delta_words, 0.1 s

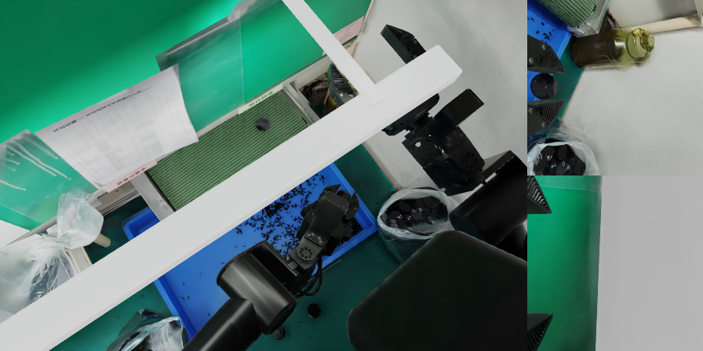R 136 604 412, -60 -14 79, 80 -5 60, 103. L 173 940 254, 46 56 69, 85 -4 -53, 31. Camera 1214, 0 95 30, 100 0 0

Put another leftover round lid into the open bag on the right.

R tipaway 0 L right 44 up 18 near 38 cw 12 tipleft 2 close 6
